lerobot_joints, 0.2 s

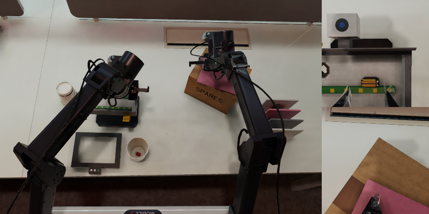R joints 8 123 119 -51 3 3, 549 -242 152, 56 2 -83, 6 -100 1, 0. L joints -36 120 129 -78 -15 -30, 417 63 169, 38 0 -92, -5 -100 -1, 36. Camera 8 -11 957, 41 -6 -91, -2 -100 6
{"right_j1.pos": 8.2, "right_j2.pos": 123.2, "right_j3.pos": 119.2, "right_j4.pos": -51.0, "right_j5.pos": 3.2, "right_j6.pos": 2.7, "right_grip.pos": 0, "left_j1.pos": -35.9, "left_j2.pos": 120.2, "left_j3.pos": 128.6, "left_j4.pos": -77.7, "left_j5.pos": -15.1, "left_j6.pos": -30.3, "left_grip.pos": 41}

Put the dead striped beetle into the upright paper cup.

{"right_j1.pos": 7.0, "right_j2.pos": 127.3, "right_j3.pos": 124.6, "right_j4.pos": -49.4, "right_j5.pos": 3.5, "right_j6.pos": 2.8, "right_grip.pos": 0, "left_j1.pos": -36.0, "left_j2.pos": 117.2, "left_j3.pos": 119.8, "left_j4.pos": -70.8, "left_j5.pos": -15.2, "left_j6.pos": -31.0, "left_grip.pos": 42}
